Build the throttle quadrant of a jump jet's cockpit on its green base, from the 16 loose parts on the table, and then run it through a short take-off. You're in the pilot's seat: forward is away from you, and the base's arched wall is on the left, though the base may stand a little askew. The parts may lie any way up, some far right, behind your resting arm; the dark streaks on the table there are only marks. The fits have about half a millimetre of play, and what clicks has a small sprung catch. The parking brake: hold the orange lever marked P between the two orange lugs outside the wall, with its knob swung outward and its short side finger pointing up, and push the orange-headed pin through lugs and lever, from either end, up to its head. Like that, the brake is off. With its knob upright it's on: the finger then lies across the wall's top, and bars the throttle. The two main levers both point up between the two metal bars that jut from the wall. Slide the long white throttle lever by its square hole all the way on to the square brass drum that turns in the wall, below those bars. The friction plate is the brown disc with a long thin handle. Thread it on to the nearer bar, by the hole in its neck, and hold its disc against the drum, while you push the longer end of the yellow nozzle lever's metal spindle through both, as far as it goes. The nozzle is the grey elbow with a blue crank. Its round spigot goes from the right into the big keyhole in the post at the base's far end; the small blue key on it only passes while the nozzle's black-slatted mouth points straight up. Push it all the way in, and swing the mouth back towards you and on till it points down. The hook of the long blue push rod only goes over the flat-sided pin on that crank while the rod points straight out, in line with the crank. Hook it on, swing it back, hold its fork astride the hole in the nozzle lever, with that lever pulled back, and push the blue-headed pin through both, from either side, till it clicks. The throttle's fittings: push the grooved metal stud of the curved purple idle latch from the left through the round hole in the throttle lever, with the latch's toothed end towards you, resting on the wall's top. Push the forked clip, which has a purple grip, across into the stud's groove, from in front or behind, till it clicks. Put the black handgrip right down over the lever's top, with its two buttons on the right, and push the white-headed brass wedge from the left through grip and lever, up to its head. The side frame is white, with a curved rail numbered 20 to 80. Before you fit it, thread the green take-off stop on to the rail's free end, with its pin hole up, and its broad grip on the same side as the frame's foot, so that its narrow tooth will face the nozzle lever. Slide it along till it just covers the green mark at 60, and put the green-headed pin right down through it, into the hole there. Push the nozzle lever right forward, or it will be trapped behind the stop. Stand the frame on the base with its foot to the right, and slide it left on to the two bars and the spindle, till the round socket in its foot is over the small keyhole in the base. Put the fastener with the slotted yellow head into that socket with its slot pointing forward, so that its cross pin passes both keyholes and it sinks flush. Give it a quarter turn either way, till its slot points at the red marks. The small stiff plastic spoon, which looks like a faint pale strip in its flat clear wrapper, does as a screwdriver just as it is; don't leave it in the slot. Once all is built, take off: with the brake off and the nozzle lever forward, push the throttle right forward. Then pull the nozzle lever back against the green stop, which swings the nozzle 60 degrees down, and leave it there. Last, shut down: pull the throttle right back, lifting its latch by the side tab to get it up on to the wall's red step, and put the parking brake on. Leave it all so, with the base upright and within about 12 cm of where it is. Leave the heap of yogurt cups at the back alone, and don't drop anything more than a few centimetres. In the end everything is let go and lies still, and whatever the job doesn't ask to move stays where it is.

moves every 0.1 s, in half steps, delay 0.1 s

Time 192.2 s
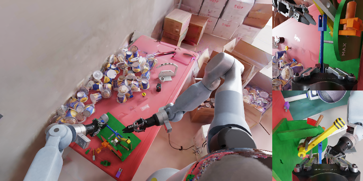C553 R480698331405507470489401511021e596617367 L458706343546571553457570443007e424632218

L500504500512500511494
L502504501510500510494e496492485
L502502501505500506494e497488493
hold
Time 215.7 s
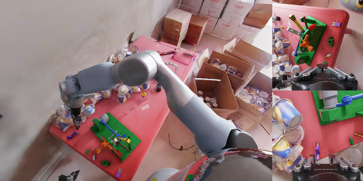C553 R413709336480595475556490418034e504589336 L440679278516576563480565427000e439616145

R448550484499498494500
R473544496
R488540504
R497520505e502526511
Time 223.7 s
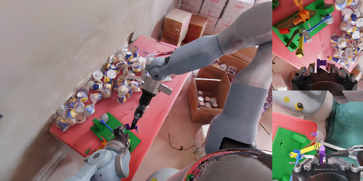C553 R493671321458570442482431430014e585556344 L486666320513573567468439573035e429581202

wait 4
L499504504504502498500
L502508508505504496500
L499510504
L497508508e504492508
L498508510503500499500e505490511
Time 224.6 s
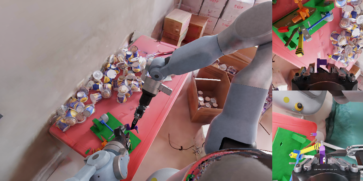C553 R493671321458570442482431430014e585556345 L487668321516571568468438572035e429581202

L497508508
L497508508
L500510510
L499508509
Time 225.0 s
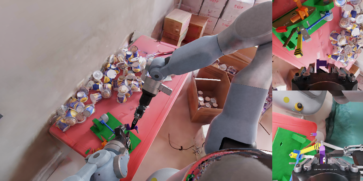C553 R493671321458570442482431430014e585556345 L487669323516570569468438571035e429581204

L500508507
L499508512e506490516
L500508507e508488513
L495502504500500500465
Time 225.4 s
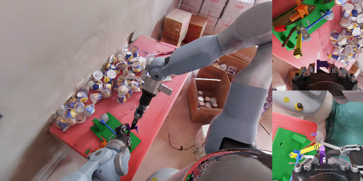C553 R493671321458570442482431430014e585556345 L488671324516571569468438571035e430580207

L496500502500500500465
L497502501500500500472
L497500501500500500472
L497500501500500500472
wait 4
R499500502500498500514
R500500500500498500511
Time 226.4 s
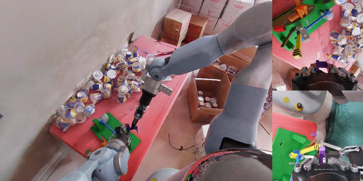C553 R493671321458570442483431430015e585556345 L487671325517570569468438571029e430580207

R500500500501500498509
hold
hold
hold
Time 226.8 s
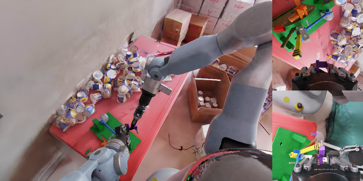C553 R493671321459570442482431430024e585556344 L487671324517570569468438571029e430580207

hold
R509488511
R516474523
R516470530e488468468
R514472529e475460463
R512488521
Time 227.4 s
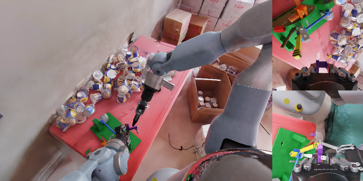C553 R496665325459570441483431430024e585553341 L487671324517570569468438571029e430580207

R505498511
hold
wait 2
R508506523503504502500 L492490490496482492490
R518510544506506502500 L486480481493464485490
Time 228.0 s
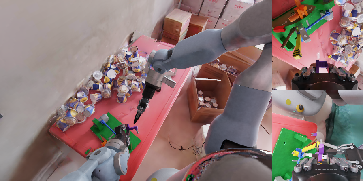C553 R497666327458571443482432429024e584550338 L486671324514571569462440570029e430580206

R532518576514512505500e503486482 L486476471494454481490
R541524599521518508500e513484475 L483482464490448479490e505486489
R549526597522520503500 L483488464490452479490e515468496
R542522587518516505500 L478488468493456485490
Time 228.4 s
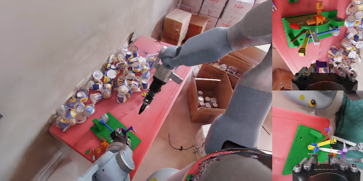C553 R505670345450575457477441423024e587549336 L482667317500575566430453554029e430580204

R529514564512510504500 L477494467491454484490
R520512545508508503500 L478496468493454483490e527454504
R508506523 L476500468493452483490e538436505
R504504508 L468502466490448483490
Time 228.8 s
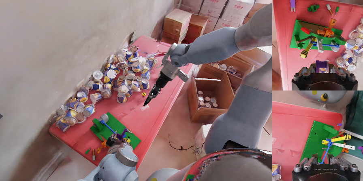C553 R509673355446577465474445421024e591550335 L477667309488580559409467527029e433573204

L469508461489442478490
L466510462490436476490
L463518462489434478490e518478513
L465524463487434476490
